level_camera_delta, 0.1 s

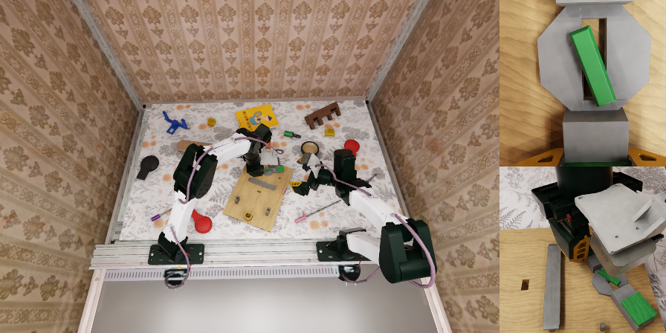R 150 812 428, -84 39 38, 41 -2 91, 93. L 10 929 504, 18 98 1, 6 0 -100, 24. Camera 958, -2 87 49, 100 3 0

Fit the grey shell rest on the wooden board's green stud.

R500500500 L498500507499521501476
